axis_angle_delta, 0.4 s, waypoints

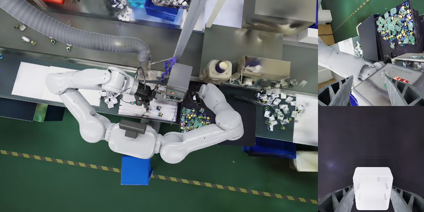R 364 -368 82, 0 0 -100, 100 -1 0, 37. L 238 -84 485, -1 -84 -55, 13 54 -83, 40. Camera 124 -97 1142, 10 2 -100, 23 -97 0

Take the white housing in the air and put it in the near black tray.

right position: -0.1 0.0 -0.7; rotation: 0.22 0.71 0.67 0.1; gripper: 2.3
left gripper: 4.0
